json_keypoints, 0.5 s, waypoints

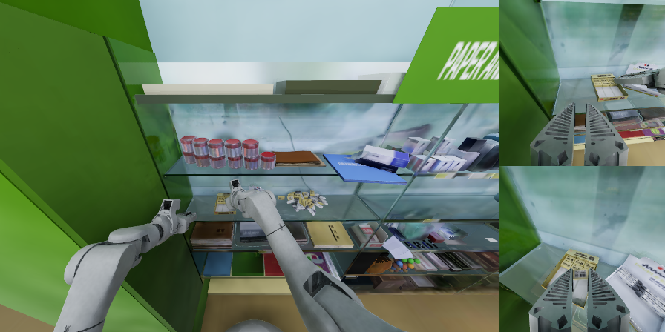R 655 128 76, 72 31 -62, 40 -92 0, 36. L 527 300 98, 80 -8 -59, -10 -99 0, 25. Base. Camera 59 25 638, 87 0 -50, -1 -100 0
{"right": {"points": [568.7, 90.4, 151.1, 643.5, 153.4, 76.2, 665.9, 102.3, 76.3]}, "left": {"points": [431.0, 309.6, 168.8, 525.0, 277.5, 97.9, 529.7, 321.9, 98.0]}, "base": [0.0, 0.0, 0.000]}

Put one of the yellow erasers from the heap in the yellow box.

{"right": {"points": [614.6, 96.8, 145.2, 681.8, 152.9, 59.7, 701.0, 108.5, 59.3]}, "left": {"points": [431.2, 309.2, 169.1, 525.1, 277.6, 97.9, 529.7, 321.9, 98.1]}}
